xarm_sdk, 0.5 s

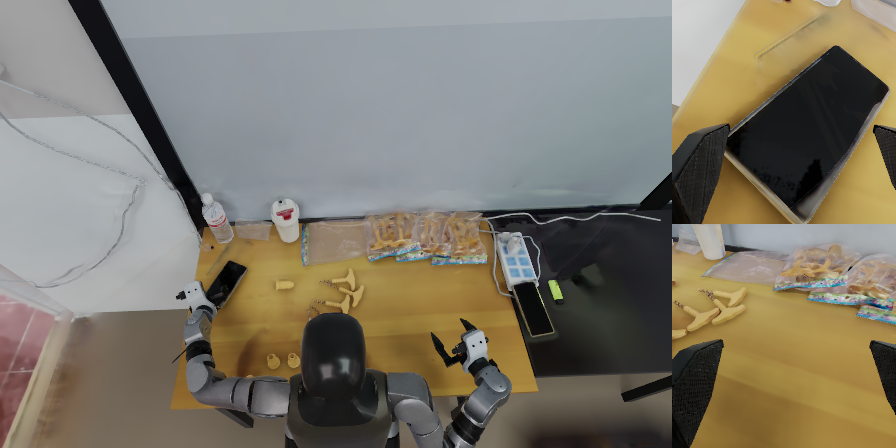R 170 -277 181, 89 38 -26, 39 -92 -2, 82. L 357 383 55, 83 7 -56, 25 -94 25, 81. Camera -163 -10 1152, 57 1 -82, -2 -100 -2
right.set_servo_cartesian([170.4, -276.9, 181.2, -175.9, -74.8, 18.9])
right.set_gripper_position(850)
left.set_servo_cartesian([356.6, 382.6, 55.3, 155.7, -52.3, 34.5])
left.set_gripper_position(839)

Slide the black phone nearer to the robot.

right.set_servo_cartesian([170.4, -276.9, 181.3, -176.0, -74.8, 19.1])
left.set_servo_cartesian([362.8, 395.4, 62.1, 154.1, -51.8, 38.2])
left.set_gripper_position(850)
